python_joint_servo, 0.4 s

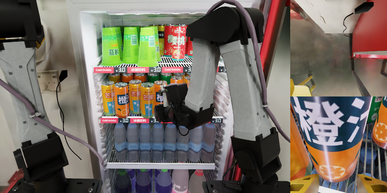R joints 34 110 24 64 19 7, 363 -50 33, 91 22 -36, 24 -97 1, 36. L joints 41 89 110 -87 17 37, 270 402 308, 48 4 -87, 3 -100 -3, 94. Camera -310 2 371, 93 3 -38, 3 -100 -1
right.servo_j([0.586, 1.926, 0.417, 1.120, 0.330, 0.116])
right.gripper.move(0.036)
left.servo_j([0.721, 1.555, 1.921, -1.526, 0.304, 0.637])
left.gripper.move(0.094)

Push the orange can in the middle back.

right.servo_j([0.490, 2.021, 0.579, 1.071, 0.235, 0.071])
right.gripper.move(0.035)
